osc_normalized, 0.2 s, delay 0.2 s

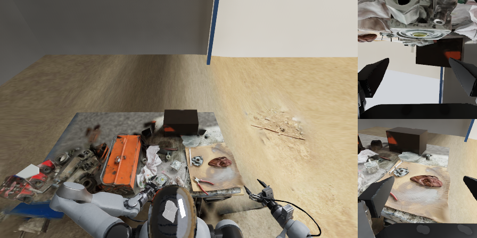R 307 -450 294, 89 37 -26, 39 -92 3, 98. L 411 118 111, 79 -51 -36, 53 85 -4, 91. Camera -95 -19 1244, 71 1 -71, 1 -100 0

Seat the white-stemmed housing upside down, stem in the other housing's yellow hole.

[0.000, 0.000, 0.000, 0.000, 0.000, 0.000, -1.00, 0.003, -0.001, 0.076, -0.095, 0.033, 0.008, -0.85]
